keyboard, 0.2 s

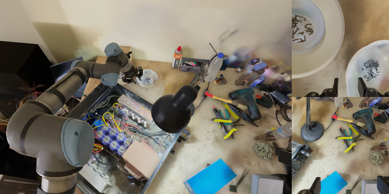R 379 428 99, 5 88 48, 99 0 -11, 88. L -53 813 628, 33 93 14, 86 -36 36, 34. Camera 865, 0 85 53, 100 0 0

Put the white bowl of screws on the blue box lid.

L> r1 s1 x1
